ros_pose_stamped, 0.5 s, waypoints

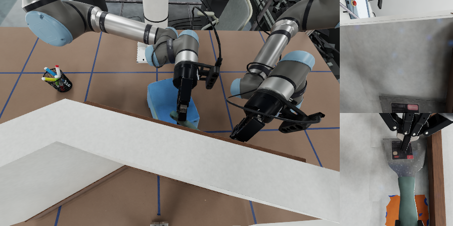R 662 67 353, 98 -17 1, -1 0 100, 27. L 747 182 351, 69 -69 -21, 15 -15 98, 1. Camera 803 9 703, -41 7 -91, 6 100 5
right_pose: {position: {x: 0.6618, y: 0.0668, z: 0.3528}, orientation: {x: 0.541, y: 0.452, z: 0.456, w: 0.543}}
right_gripper: {position: 0.0265}
left_pose: {position: {x: 0.7468, y: 0.1815, z: 0.3505}, orientation: {x: 0.719, y: 0.298, z: 0.242, w: 0.579}}
left_gripper: {position: 0.0010}

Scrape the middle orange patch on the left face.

right_pose: {position: {x: 0.6451, y: 0.0319, z: 0.3513}, orientation: {x: 0.541, y: 0.454, z: 0.456, w: 0.542}}
right_gripper: {position: 0.0000}
left_pose: {position: {x: 0.7310, y: 0.1464, z: 0.3500}, orientation: {x: 0.720, y: 0.298, z: 0.241, w: 0.578}}
left_gripper: {position: 0.0012}
